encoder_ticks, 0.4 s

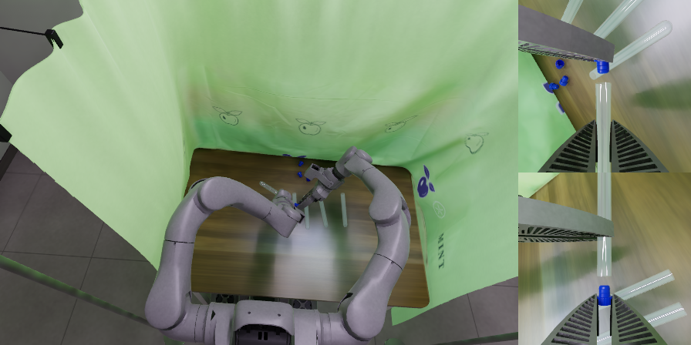R joints 32 -31 -136 -59 77 -23 69, 528 -136 82, -21 52 -83, 87 -29 -40, 16. L joints -42 -3 124 -108 -69 68 8, 561 -48 108, 65 2 -76, -66 49 -56, 17. Camera -87 2 1334, 53 3 -85, 6 -100 0
2408,1694,496,1372,2920,1788,2835,16,1574,2016,3458,823,1264,2818,2140,17

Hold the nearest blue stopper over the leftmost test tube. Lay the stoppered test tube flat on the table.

2407,1707,502,1382,2925,1780,2837,0,1574,2016,3459,823,1264,2818,2140,0
